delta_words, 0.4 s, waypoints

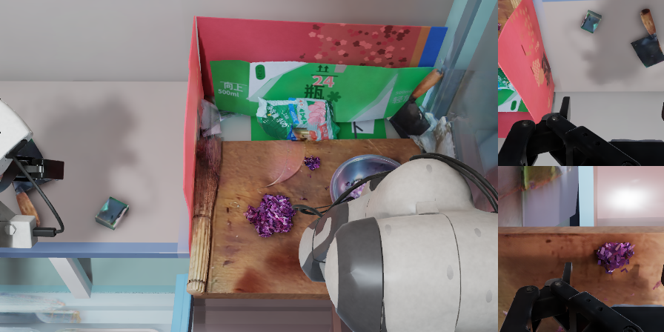R 225 1150 488, 1 100 0, -100 1 3, 87. L -337 777 498, 5 86 50, -100 2 5, 88. Camera 1227, 0 84 55, 100 0 0

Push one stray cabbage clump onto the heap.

R left 2 down 30 away 1 tipaway 0
